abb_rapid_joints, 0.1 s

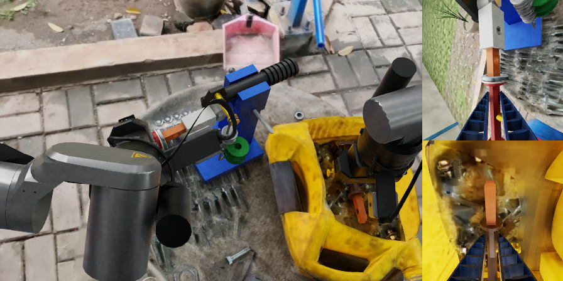R joints -76 -59 66 -61 -84 81 107, 493 -320 33, 4 -5 -100, -8 100 -5, 16. L joints -94 51 -69 -122 53 91 60, 455 69 186, 69 0 -73, -66 -43 -62, 16. Camera 94 1 849, 50 -5 -87, 3 -100 7
T_ROB_R: MoveAbsJ [-75.6,-58.7,65.7,-61.2,-83.8,81.4,106.9], vmax, fine, tool0;
T_ROB_R: g_MoveTo 15.9;
T_ROB_L: MoveAbsJ [-94.0,50.9,-69.3,-122.4,52.8,91.3,60.5], vmax, fine, tool0;
T_ROB_L: g_MoveTo 16.3;

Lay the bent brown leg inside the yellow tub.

T_ROB_R: MoveAbsJ [-74.3,-57.6,66.1,-60.0,-83.3,79.9,106.5], vmax, fine, tool0;
T_ROB_R: g_MoveTo 0.0;
T_ROB_L: MoveAbsJ [-95.5,49.8,-70.7,-120.7,53.2,90.4,60.2], vmax, fine, tool0;
T_ROB_L: g_MoveTo 0.1;
